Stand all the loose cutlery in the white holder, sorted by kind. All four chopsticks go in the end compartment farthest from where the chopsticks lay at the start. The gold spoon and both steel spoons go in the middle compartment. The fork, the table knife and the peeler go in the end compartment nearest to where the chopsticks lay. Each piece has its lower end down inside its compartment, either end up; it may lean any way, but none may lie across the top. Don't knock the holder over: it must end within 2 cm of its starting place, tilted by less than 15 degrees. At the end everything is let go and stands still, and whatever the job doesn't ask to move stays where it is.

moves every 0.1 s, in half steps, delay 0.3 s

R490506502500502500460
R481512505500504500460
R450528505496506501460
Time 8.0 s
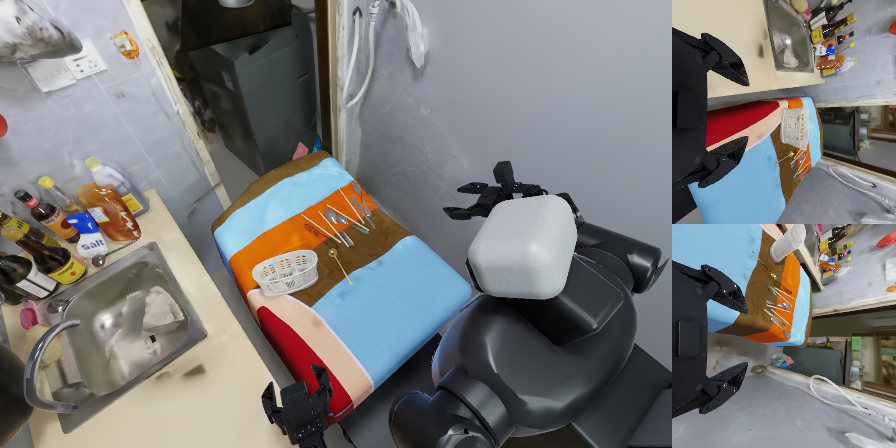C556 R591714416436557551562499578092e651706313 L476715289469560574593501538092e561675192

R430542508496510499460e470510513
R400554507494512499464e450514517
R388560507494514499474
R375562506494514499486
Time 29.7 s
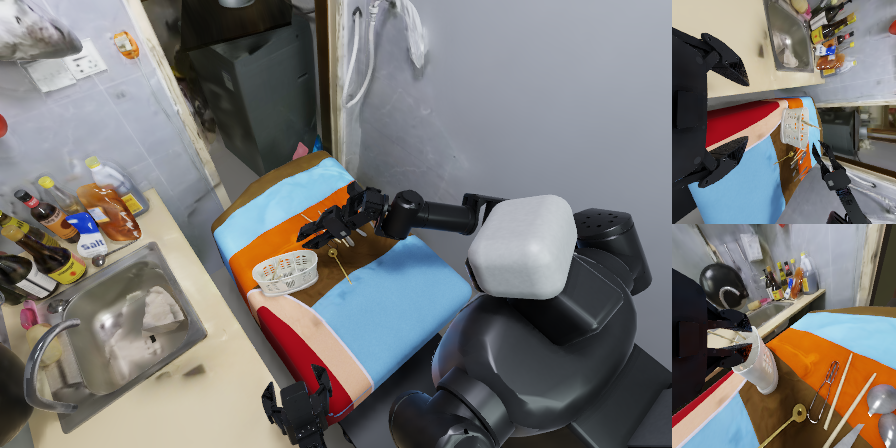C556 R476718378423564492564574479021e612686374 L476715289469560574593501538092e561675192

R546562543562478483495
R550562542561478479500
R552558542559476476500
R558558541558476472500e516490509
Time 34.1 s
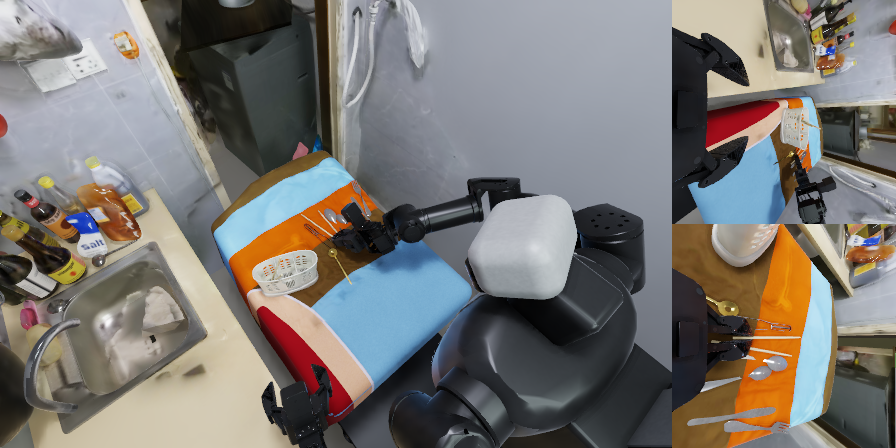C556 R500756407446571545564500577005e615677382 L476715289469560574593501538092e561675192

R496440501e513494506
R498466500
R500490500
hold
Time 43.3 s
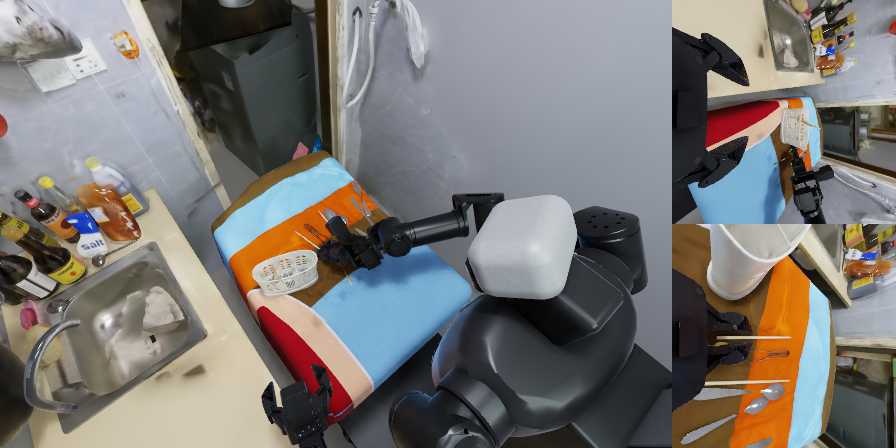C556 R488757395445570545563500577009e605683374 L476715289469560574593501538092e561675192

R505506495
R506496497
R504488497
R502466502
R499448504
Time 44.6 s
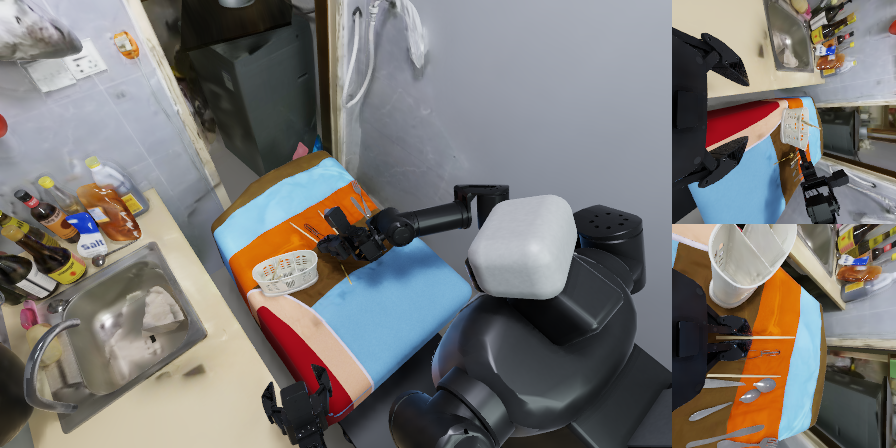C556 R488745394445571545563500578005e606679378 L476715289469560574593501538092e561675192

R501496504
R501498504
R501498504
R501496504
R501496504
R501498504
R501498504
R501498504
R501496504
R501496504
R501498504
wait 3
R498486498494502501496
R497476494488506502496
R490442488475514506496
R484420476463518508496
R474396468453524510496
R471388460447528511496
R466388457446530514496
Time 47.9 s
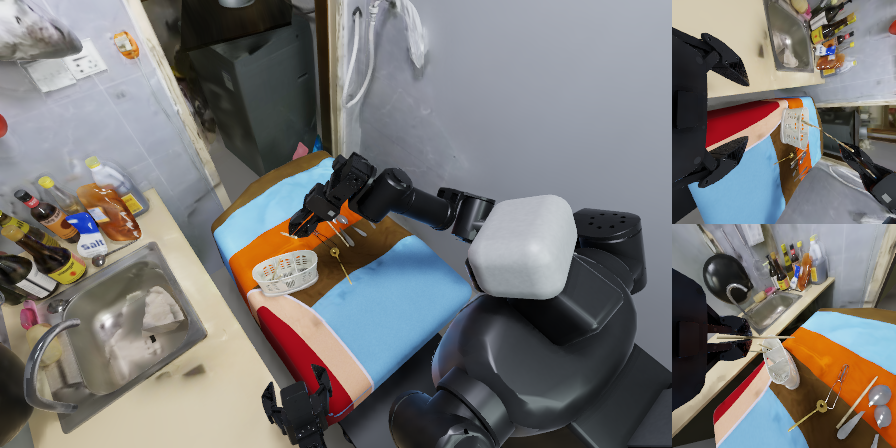C556 R472689367438576482577555468005e589678369 L476715289469560574593501538092e561675192

R473486474450532503496
R472518479456528502496
R473544486465524500496
R483570495481514497496
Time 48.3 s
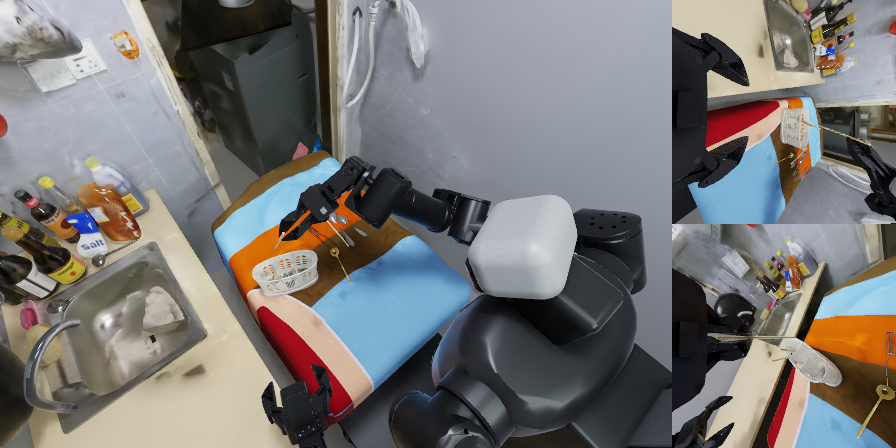C556 R466683360430564470563537432005e586677367 L476715289469560574593501538092e561675192

R491580497494504499496
R492586499
R494588501
R494586503
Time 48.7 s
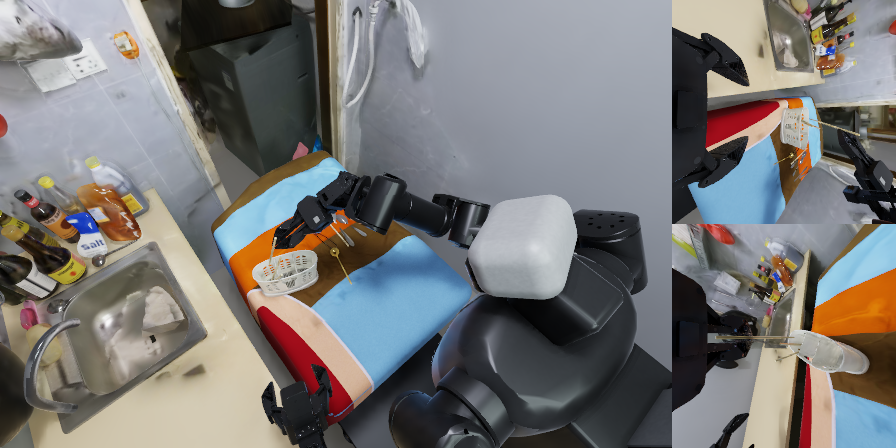C556 R461692358425557467553523418005e587680365 L476715289469560574593501538092e561675192

R494582503
R496564501
R498544498
R500528500
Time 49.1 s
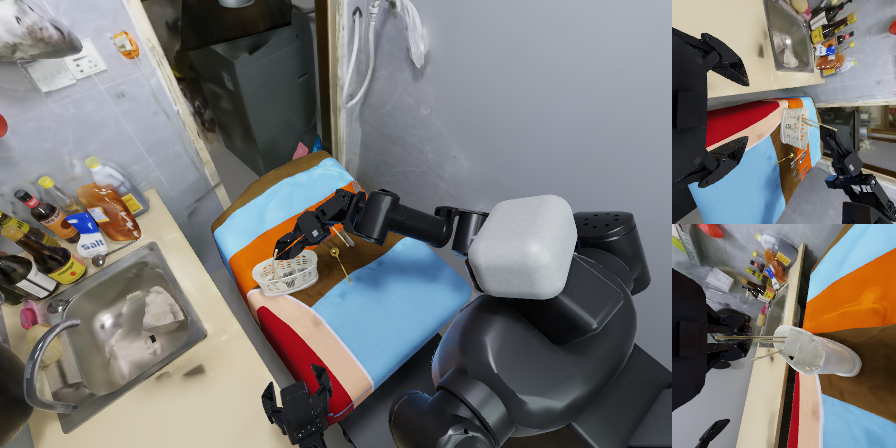C556 R460708359425557467553523418005e589685361 L476715289469560574593501538092e561675192

R504524501
R506522501499502494496
R507522503499502494496
R507520505501502494496
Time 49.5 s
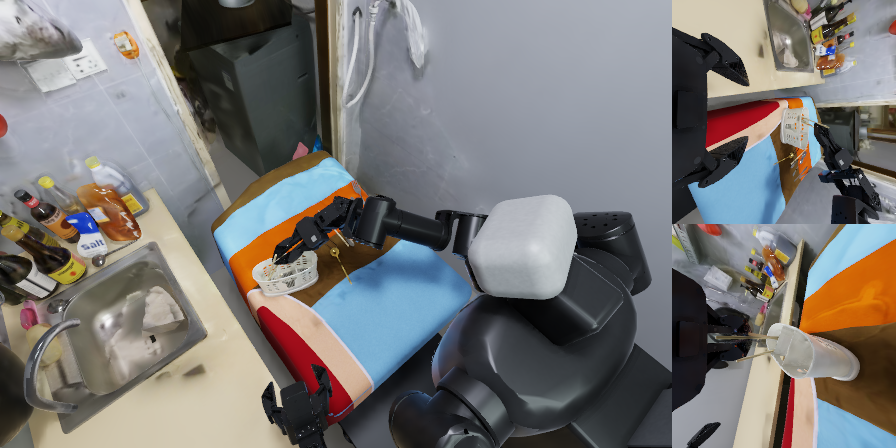C556 R458712359424556467553524419005e589686360 L476715289469560574593501538092e561675192

R507520505
R507520505
R507520505
R507520505
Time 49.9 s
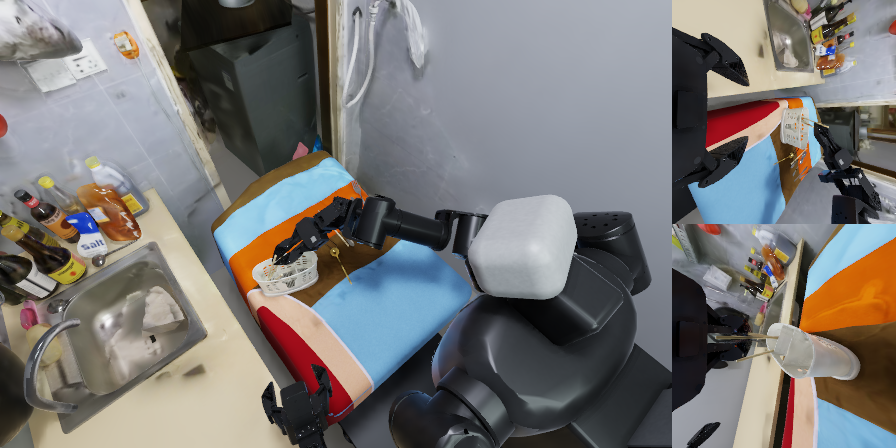C556 R458712358424556467553524419005e589686360 L476715289469560574593501538092e561675192

R504508501499502496514
R500496500499502496513
R509496505499502496510
R518498511
R533478525513496502500
R544458533523490504500
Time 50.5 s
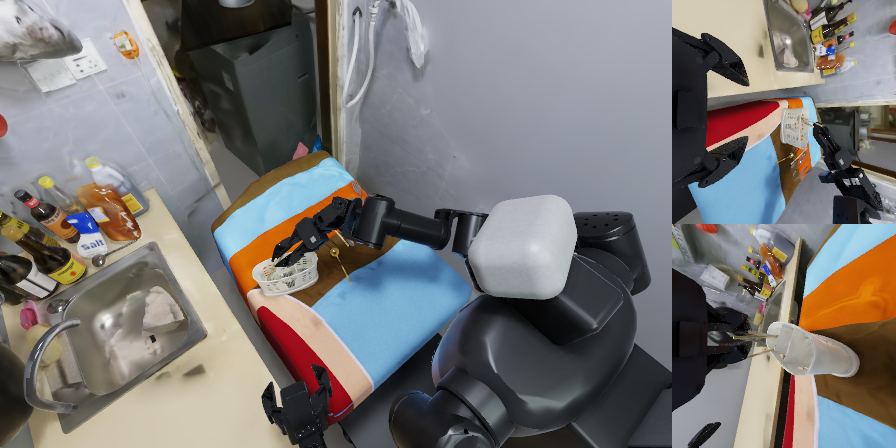C556 R458712358425557467553522418013e590685361 L476715289469560574593501538092e561675192

R543478549544486507500e544502531
R538506556558482508500e548502530
R540542552559480502500
R538554554561480500500
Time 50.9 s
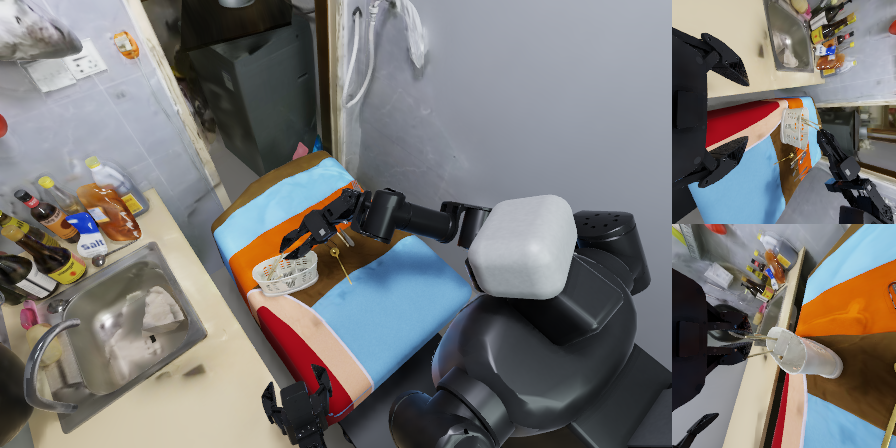C556 R465707364425560471556534424015e595685366 L476715289469560574593501538092e561675192

R534554553562480497506
R536558553562482495506
R537560548561482491505
R540564546563480487500
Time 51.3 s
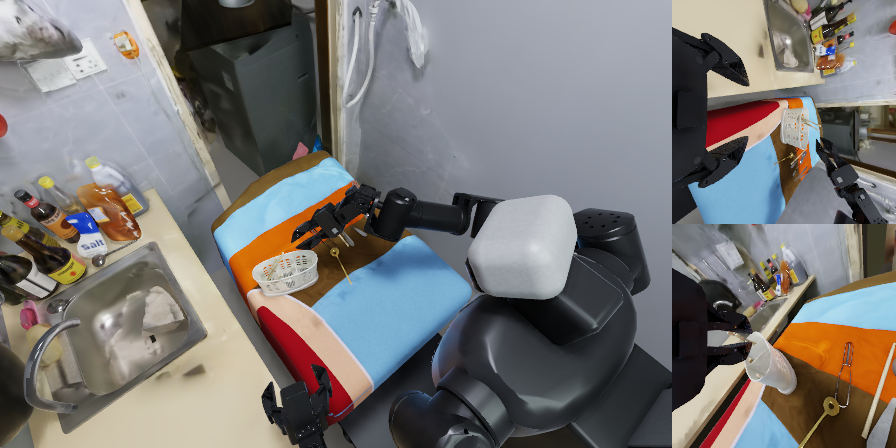C556 R472714375427567488564562454016e605684373 L476715289469560574593501538092e561675192

R542562543560480483493
R546562545559480480493
R550560542557480476494
R554560541556480474500e514494508
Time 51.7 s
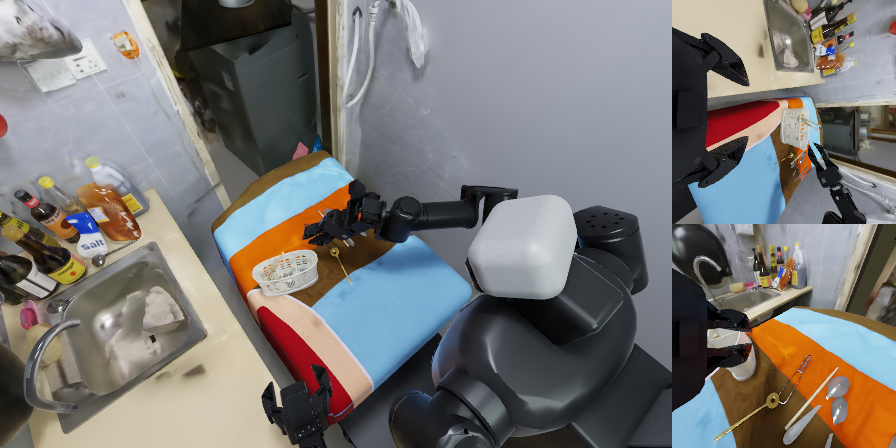C556 R480726386431572510572569493020e611681378 L476715289469560574593501538092e561675192

R558558541554480470500e511496506
R562556540551480467500
R561550538549480465500
R560544540549482465500
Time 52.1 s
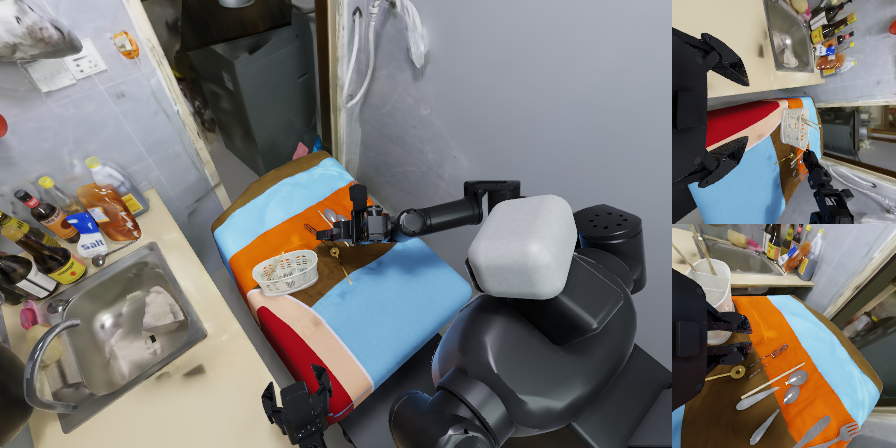C556 R490738395441574532580552530015e614678381 L476715289469560574593501538092e561675192

R550536532539486469500
R543530525530488474500
R525514518519490482500e502502500
R516510511512494488500e502506498
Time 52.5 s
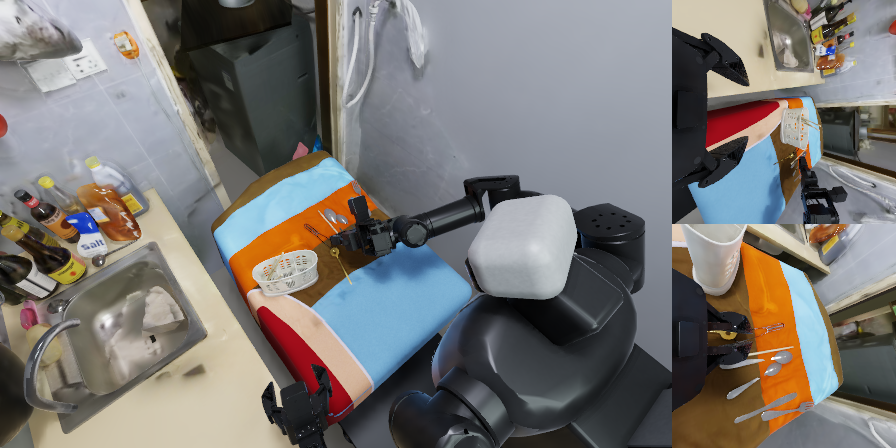C556 R502748402453573550583517553014e615676383 L476715289469560574593501538092e561675192

R507504507506500497500
hold
hold
hold
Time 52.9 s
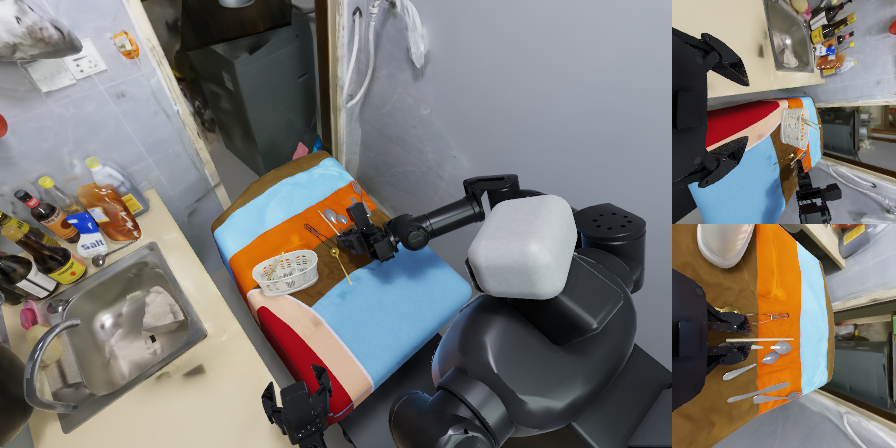C556 R507751406458571557581500559014e615676383 L476715289469560574593501538092e561675192

hold
R493508509
R485518521
R484524523
R487524519
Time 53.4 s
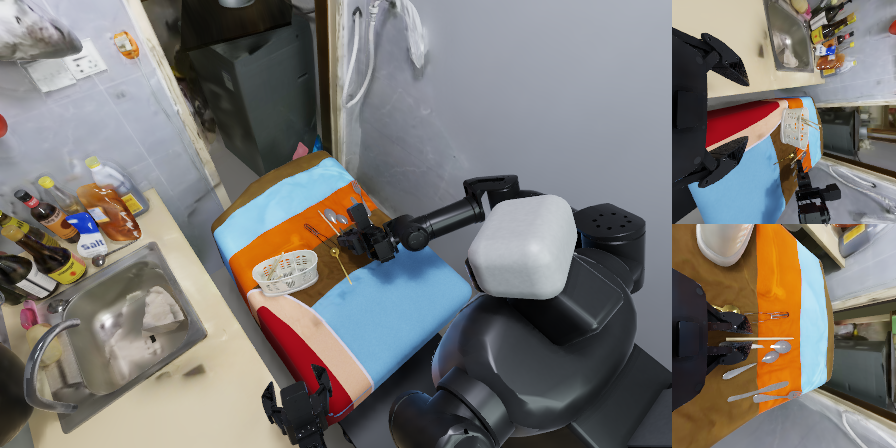C556 R507751406458571557581500559014e614676383 L476715289469560574593501538092e561675192

R490520512
R495518507
R498514500
R498510500
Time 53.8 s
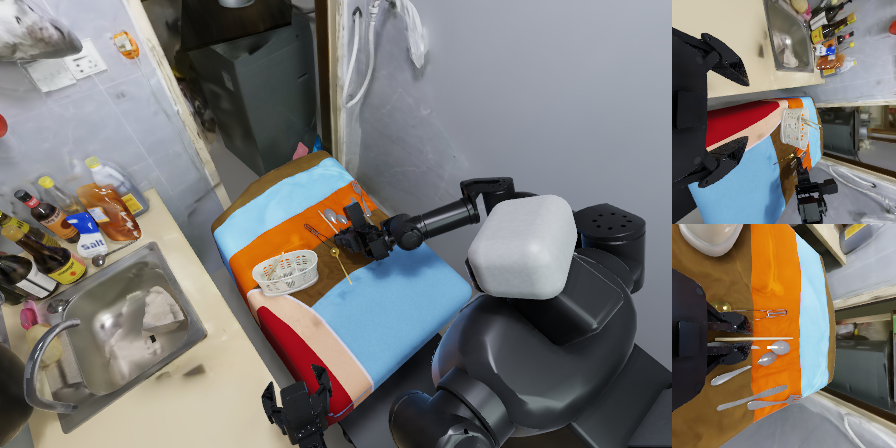C556 R504755410458570558581500558014e612677382 L476715289469560574593501538092e561675192

R500508498
R502508498
R504508497
R504508497
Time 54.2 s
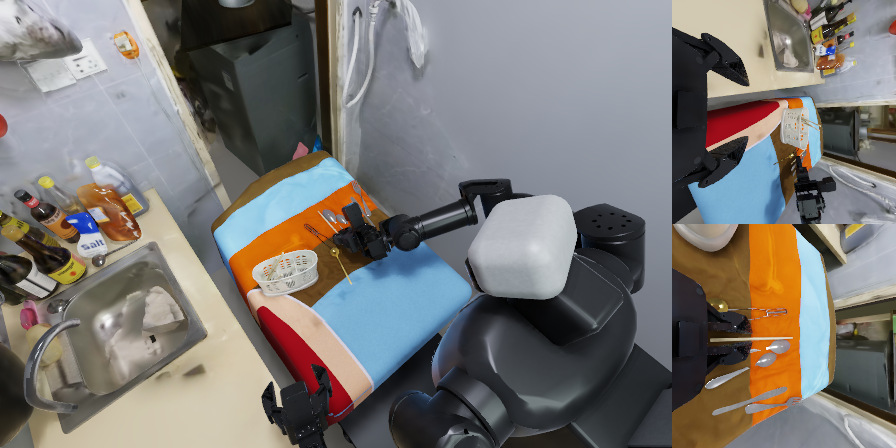C556 R503757411458570558581500558014e610677381 L476715289469560574593501538092e561675192

R503508495
R503508495
R504508497
R504508497
R503508495498500498485
R503508495498500498485
R503508495498498498491
R503506495
R503498495
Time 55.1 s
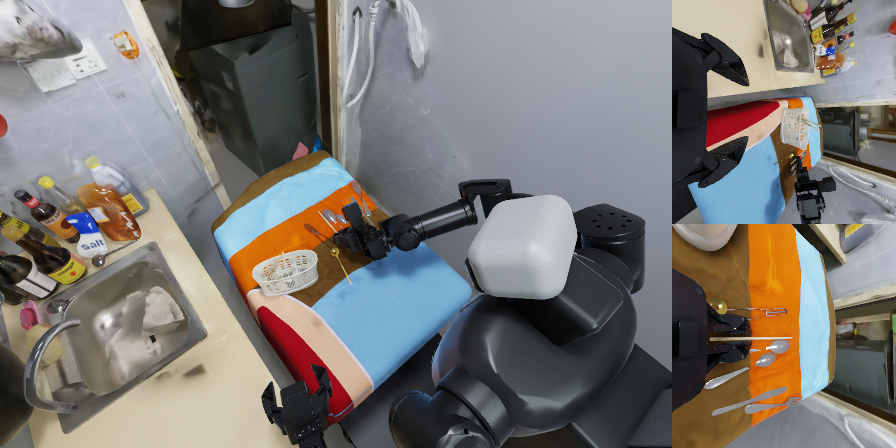C556 R503757411458570558581500558007e610677381 L476715289469560574593501538092e561675192

R503488495
R502468500
R499450504
R497438507
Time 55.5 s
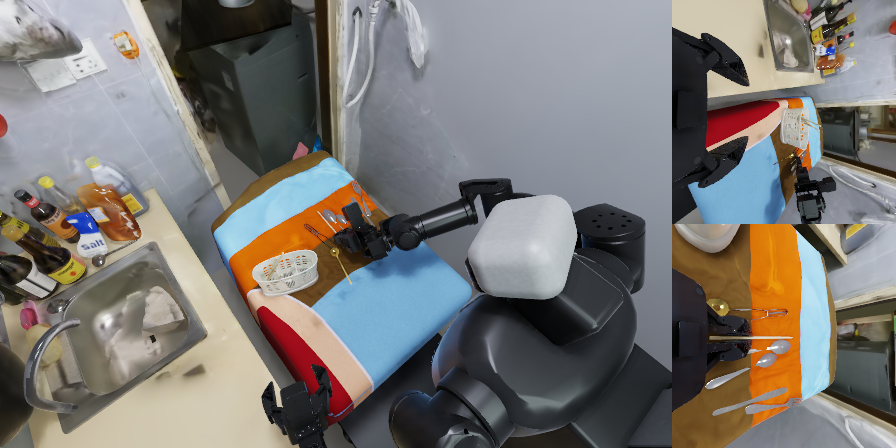C556 R503757410458571557581500559005e611677381 L476715289469560574593501538092e561675192

R497438505
R496460503
R497482505e504504499
R501496504e503508495
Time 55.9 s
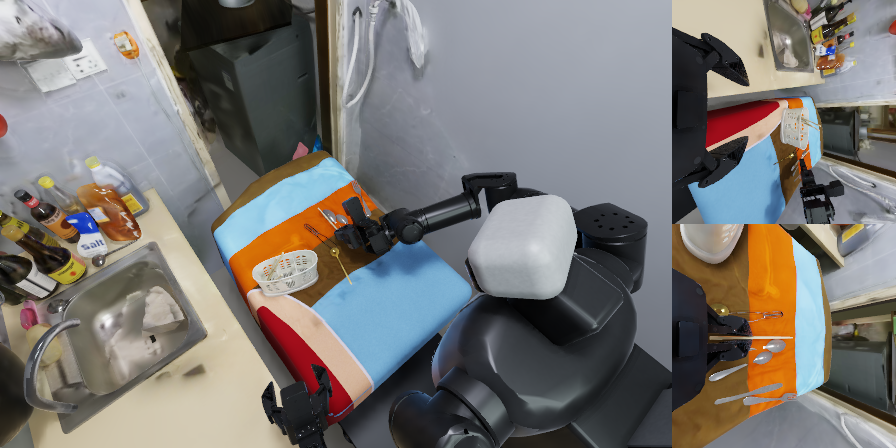C556 R504748410459571557581500559005e612674384 L476715289469560574593501538092e561675192

hold
hold
hold
R495492495496504503496
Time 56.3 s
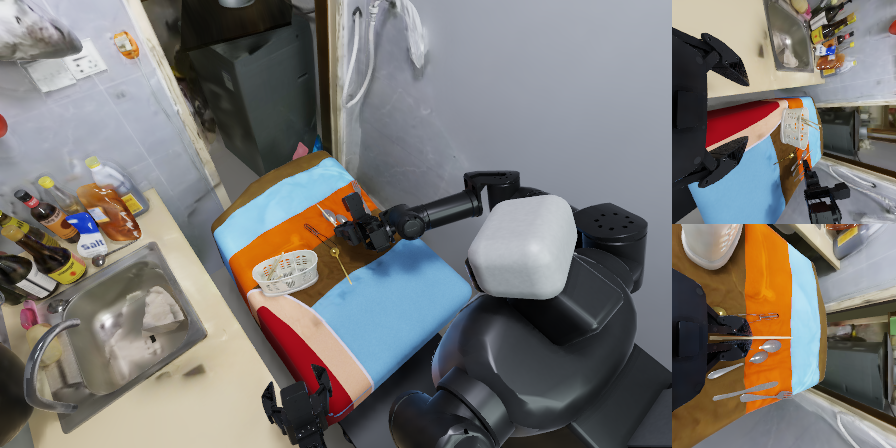C556 R503745410458571557581500559005e613673384 L476715289469560574593501538092e561675192

R488486488491506506496
R469464463476512512496
R456446447464516516496
R440426433455520524496
R435418430452524525496
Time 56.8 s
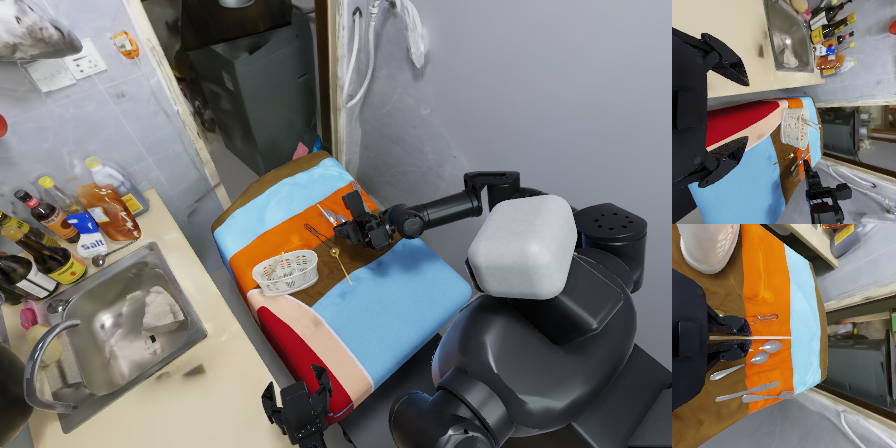C556 R503743409459573554583505556005e612674384 L476715289469560574593501538092e561675192

R434418426448524525496
R434416426448524527496e466526469
R439420431448524525496e466526467
R441422429445524524496
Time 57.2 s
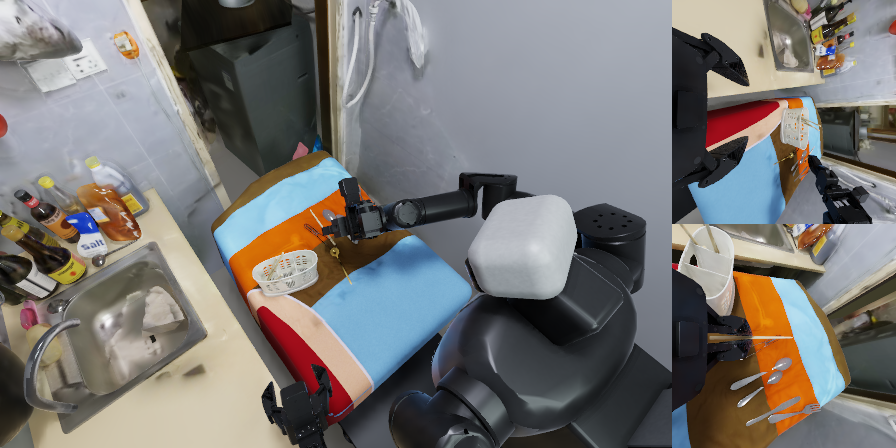C556 R492729396454581536587533536005e608675382 L476715289469560574593501538092e561675192

R444422435447526523496
R446422434447526523496
R450428434447524521496
R451430438447526521496e465504476
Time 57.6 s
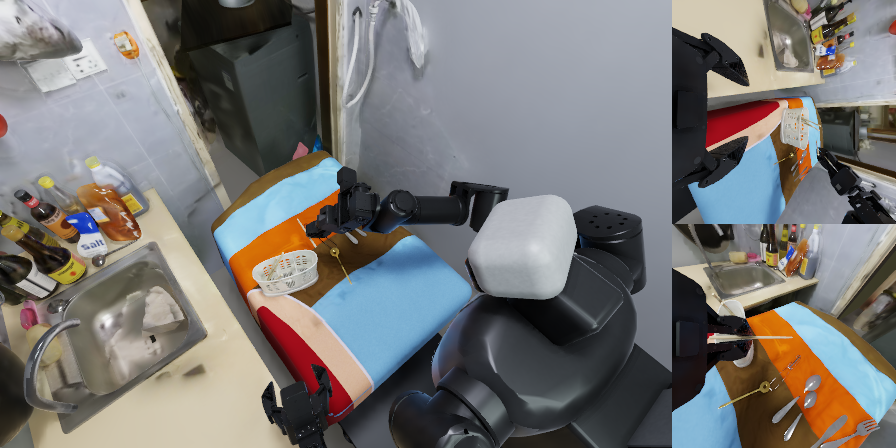C556 R480714382445582514583555504005e601679376 L476715289469560574593501538092e561675192

R455434439447526521496e470502477
R459436442451526521496
R464440443449526519496
R468450445444526518496
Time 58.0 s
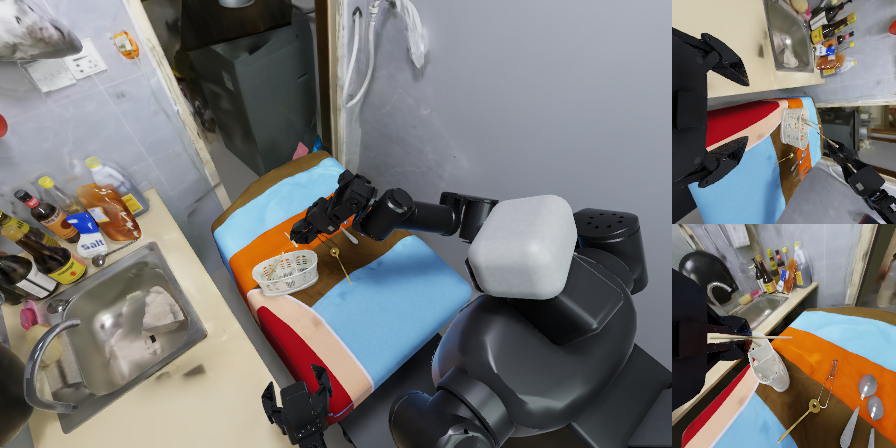C556 R471700370434575496571561465005e594682369 L476715289469560574593501538092e561675192

R478464453446528516496e490500492
R489474457449530511496
R501506469458526505496
R508530476466522502496
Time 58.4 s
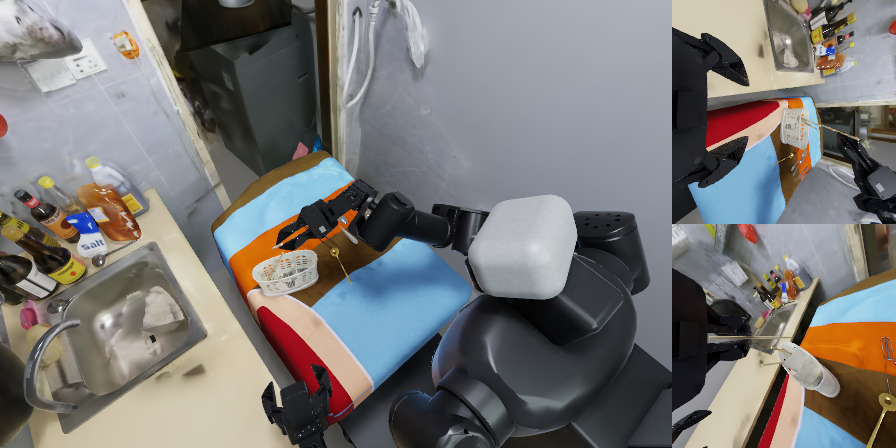C556 R464690359423562484554549431005e589684362 L476715289469560574593501538092e561675192

R505562493479514498496
R494570501494504499496
R489580508
R491586508499504496496
